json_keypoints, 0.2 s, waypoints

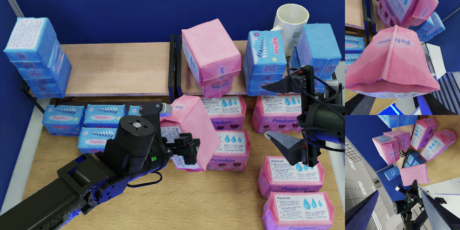R 336 -132 369, 54 66 -53, -58 -17 -80, 88. L 339 26 237, 60 -55 -57, -23 -81 54, 70. Camera 5 -5 859, 54 8 -83, 5 -100 -6
{"right": {"points": [271.3, -211.3, 432.0, 366.8, -122.9, 411.9, 304.6, -141.4, 325.6]}, "left": {"points": [267.2, 92.1, 305.5, 329.2, -10.8, 260.9, 349.7, 62.1, 212.1]}}

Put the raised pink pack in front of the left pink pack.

{"right": {"points": [273.0, -210.6, 430.3, 369.1, -122.7, 410.4, 306.9, -141.4, 323.5]}, "left": {"points": [255.4, 64.0, 299.1, 321.9, -10.8, 228.4, 309.0, 24.3, 196.3]}}
